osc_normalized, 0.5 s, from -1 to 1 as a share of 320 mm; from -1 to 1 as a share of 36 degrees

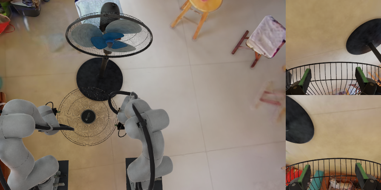R 360 -154 330, 23 40 -88, -97 7 -22, 91. L 361 239 339, 23 -44 -87, 97 6 23, 91. Camera 0 -3 2250, 26 -17 -95, -5 -98 17

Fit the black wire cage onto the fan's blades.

[0.053, -0.056, 0.235, 0.006, -0.186, -0.008, -1.00, 0.059, -0.055, 0.234, 0.000, -0.189, -0.007, -1.00]
